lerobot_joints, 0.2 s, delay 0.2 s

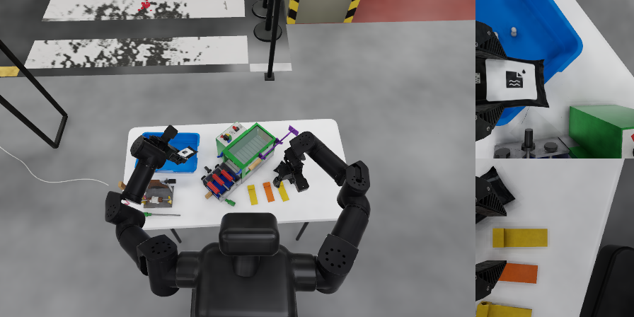R joints -76 -37 86 -66 45 -74 56, 453 -201 98, 0 -1 -100, -32 95 -1, 61. L joints -52 46 -42 -77 10 60 -57, 587 316 133, 29 -29 -91, -69 -72 1, 57. Camera -93 15 1377, 47 1 -88, 1 -100 -1
{"right_j1.pos": -75.7, "right_j2.pos": -36.6, "right_j3.pos": 85.9, "right_j4.pos": -65.8, "right_j5.pos": 44.7, "right_j6.pos": -74.0, "right_j7.pos": 56.5, "right_grip.pos": 57, "left_j1.pos": -52.4, "left_j2.pos": 45.7, "left_j3.pos": -42.3, "left_j4.pos": -77.5, "left_j5.pos": 9.8, "left_j6.pos": 60.2, "left_j7.pos": -57.1, "left_grip.pos": 53}

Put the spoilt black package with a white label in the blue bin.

{"right_j1.pos": -75.7, "right_j2.pos": -36.6, "right_j3.pos": 85.9, "right_j4.pos": -65.8, "right_j5.pos": 44.7, "right_j6.pos": -74.0, "right_j7.pos": 56.5, "right_grip.pos": 56, "left_j1.pos": -56.6, "left_j2.pos": 31.7, "left_j3.pos": -39.2, "left_j4.pos": -51.3, "left_j5.pos": 7.1, "left_j6.pos": 56.4, "left_j7.pos": -45.5, "left_grip.pos": 27}
